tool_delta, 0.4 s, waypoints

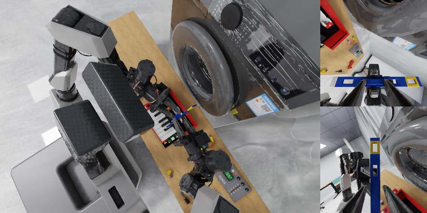R 67 557 84, -44 8 90, 78 53 33, 28. L 54 553 102, 77 19 -61, 44 -85 30, 28. Camera 1167, 0 97 23, 100 0 0

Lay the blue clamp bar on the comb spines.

R500500492500500500502 L500501500500500500486
